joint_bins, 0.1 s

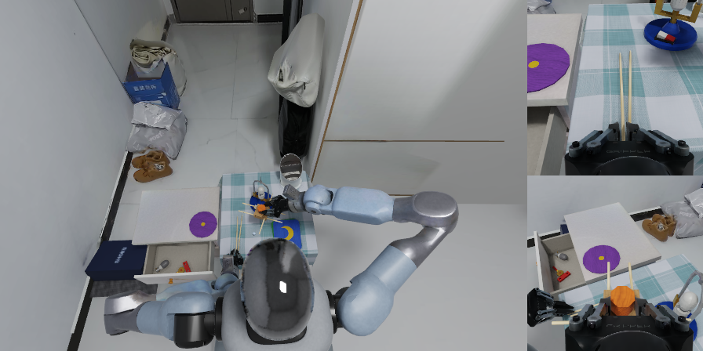R joints 52 41 -95 118 91 -21 -3, 434 18 253, 25 66 -71, 93 -37 -1, 32. L joints 45 -35 48 -125 -67 -1 -67, 338 155 20, 70 -3 -71, -4 -100 1, 12. Camera -81 20 1327, 54 -1 -84, -5 -100 -2

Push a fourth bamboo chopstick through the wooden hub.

128 128 128 128 128 128 128 0 128 127 128 130 129 127 129 27
